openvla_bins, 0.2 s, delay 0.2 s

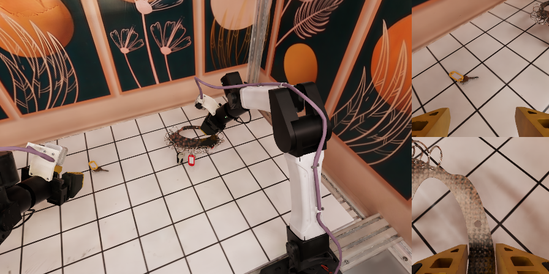R -5 -35 920, -63 36 69, 36 -65 66, 21. L -346 91 663, 19 -23 96, 96 25 -13, 50. Camera 719, 0 -70 -71

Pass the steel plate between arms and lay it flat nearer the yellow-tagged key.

100 148 106 127 106 105 0 147 122 135 116 143 146 114
